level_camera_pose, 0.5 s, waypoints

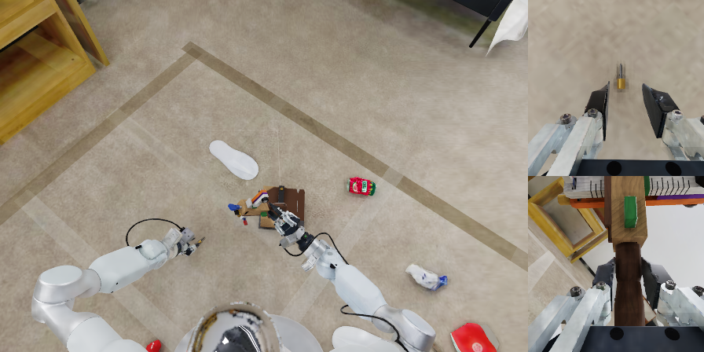R 38 1171 431, -73 -29 62, 53 -81 25, 24. L -258 1471 386, 34 86 38, 74 0 -67, 32. Camera 1531, 2 90 43, 100 -2 0
R510793358427471562553419525024 L435868347534586538574500433032

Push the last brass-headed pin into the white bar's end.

R510793358427471562553419525000 L436879348536584539574500432033
